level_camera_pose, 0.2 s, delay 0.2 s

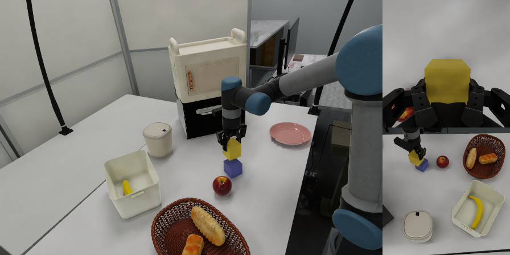R 113 625 824, 0 100 0, 91 0 41, 53. Camera 758, -5 53 85, 100 10 0
R528656456500600500591500541053

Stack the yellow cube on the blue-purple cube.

R528655450500600501589500545014
